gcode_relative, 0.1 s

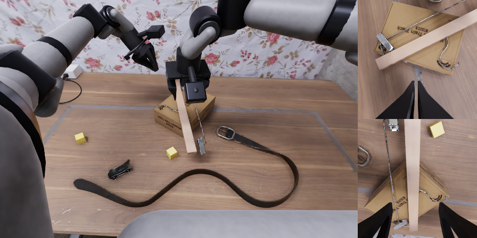R 462 37 196, 10 2 -99, -15 99 0, 55. L 617 137 193, -12 -58 -81, -95 31 -8, 3. Base. Camera 66 61 503, 70 -1 -71, 0 -100 2

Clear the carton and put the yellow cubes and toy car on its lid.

T1 G91 G1 X4.5 Y-0.1 Z-7.2 A0.0 B-0.2 C0.0 S54.6
T2 G91 G1 X-4.7 Y-7.1 Z-13.6 A0.0 B-0.5 C0.1 S3.3
